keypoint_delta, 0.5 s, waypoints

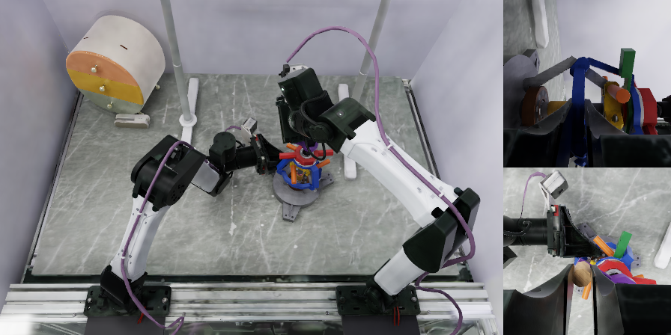R 113 696 515, -18 71 68, 96 -1 27, 18. L 133 855 531, 96 1 27, 0 -100 1, 12. Camera 954, 3 86 51, 100 -4 0

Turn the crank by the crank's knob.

R508503519514501501479502492 L500500501500512498500488499
